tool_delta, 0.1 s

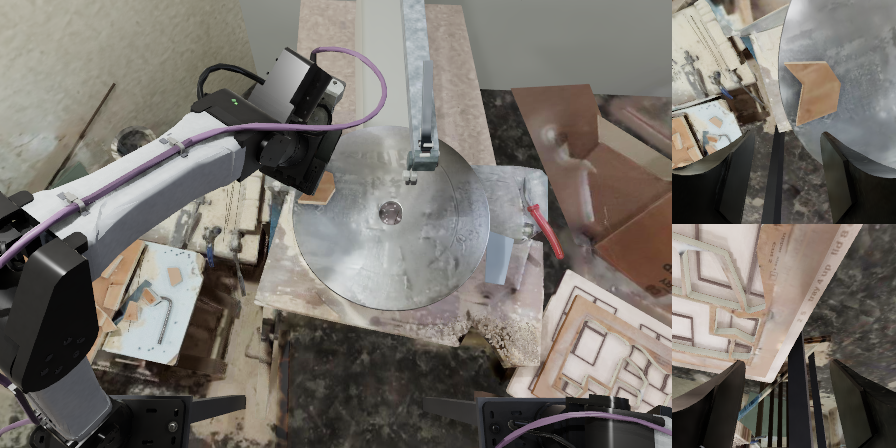R 600 989 -96, 3 100 0, -23 1 -97, 70. L -59 660 311, 20 90 39, 88 2 -47, 55. Camera 738, 0 95 32, 100 0 0

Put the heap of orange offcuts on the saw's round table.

R500500500500500500501 L445428475505500488506
